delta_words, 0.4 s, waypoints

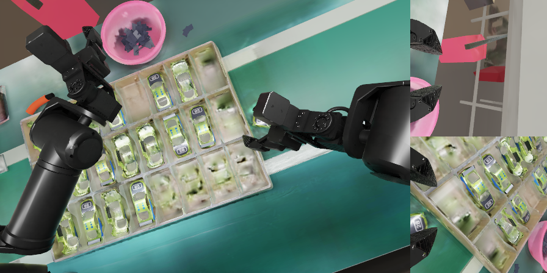R 41 632 103, -53 82 22, 37 -1 93, 68. L -387 528 314, -49 38 78, 85 0 53, 49. Camera 727, -12 99 11, 99 12 0

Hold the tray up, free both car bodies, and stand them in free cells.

R right 89 down 16 away 19 tipnear 2 ccw 14 tipright 4 open 5 L right 0 open 1
